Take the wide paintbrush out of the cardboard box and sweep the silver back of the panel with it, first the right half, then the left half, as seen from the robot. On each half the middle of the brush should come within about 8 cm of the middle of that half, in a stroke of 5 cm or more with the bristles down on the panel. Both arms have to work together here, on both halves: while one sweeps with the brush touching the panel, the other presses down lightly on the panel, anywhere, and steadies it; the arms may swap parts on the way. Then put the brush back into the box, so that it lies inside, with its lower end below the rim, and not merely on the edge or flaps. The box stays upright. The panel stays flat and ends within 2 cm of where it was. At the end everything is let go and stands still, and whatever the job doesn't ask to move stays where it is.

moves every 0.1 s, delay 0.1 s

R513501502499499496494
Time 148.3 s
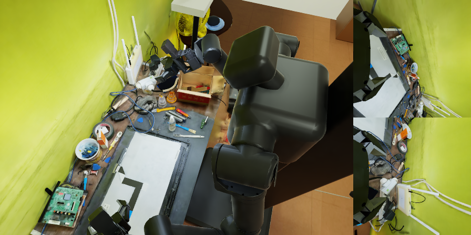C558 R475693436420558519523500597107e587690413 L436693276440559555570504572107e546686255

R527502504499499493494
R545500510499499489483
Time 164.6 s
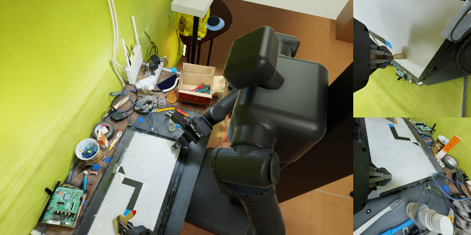C558 R496744355444582490550543575000e592689416 L444735270429553546431435469013e563678249

R502503501 L528504512e522488497
R502503501 L520496510e516486491
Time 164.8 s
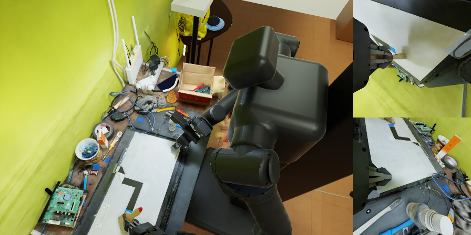C558 R496744355444582490550543575000e592689416 L450735272429553546431435469013e568677250

R502503501 L513488510
R502503501 L508477522498504501490
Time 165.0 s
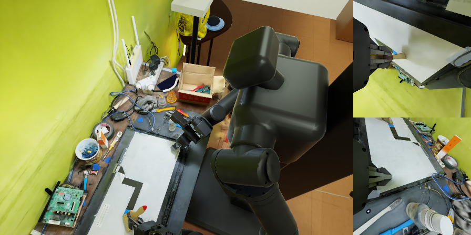C558 R496744355444582490550543575000e592689416 L453735273430555546430436469013e572674248

R502503501 L506469533496507504490
R502503501 L505473551492513507490e502490490
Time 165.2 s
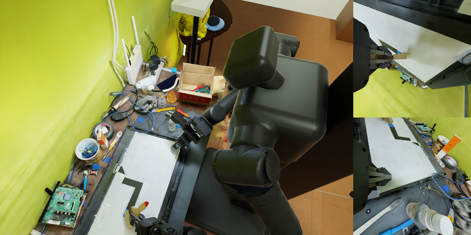C558 R496744355444582490550543575000e592689416 L455730278431556547429435473013e574673248

R502503501 L504479563489517508490e493494487
R502487503 L505482571487519508490
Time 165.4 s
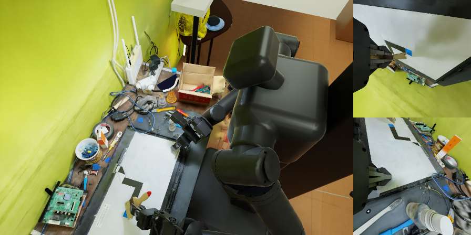C558 R496744355444582490550543575000e592689416 L456726287433556549431430485013e574672247

R502472505 L504481572488519508490
R494455507496496500514 L503479573489519508490
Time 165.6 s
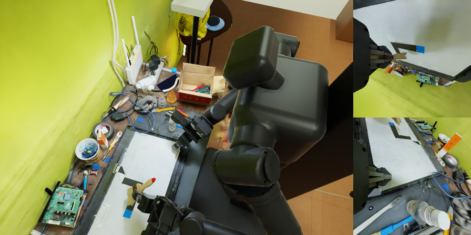C558 R498742356446584491551541575000e593689417 L457724301437558551433425502013e571672246

R488449511493493500509 L502479572488519509490
R480443519492490501517 L502479572488519509490
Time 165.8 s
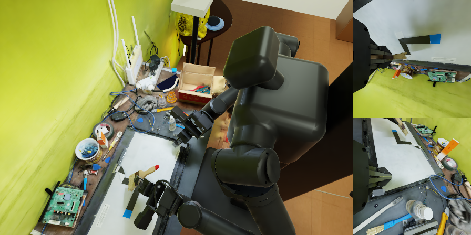C558 R498734357449584485549543576005e591687421 L458721314441560553439423518013e567675246

R478441520491487500511 L502478572489519509490
R475439524491487500520e473482531 L502478572489519509490
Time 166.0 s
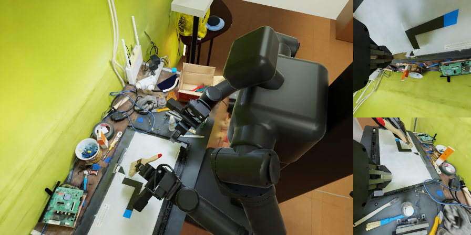C558 R496724359452584474544548576014e588684428 L459718328444563555446423534013e560679248

R475439524490487500515e471480528 L503478572489519509490
R477444522491489500519 L502479570489519508490
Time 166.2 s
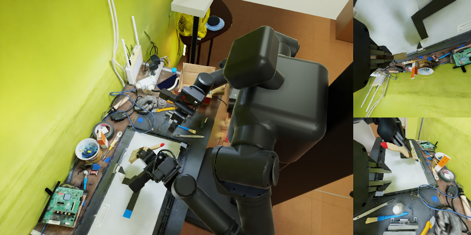C558 R492712363458583463537553576026e582680434 L460715341448565555456424548013e552684253

R478449522493490501513 L502481567489518508490
R484462515495492501511 L500483550493513507490e469513532
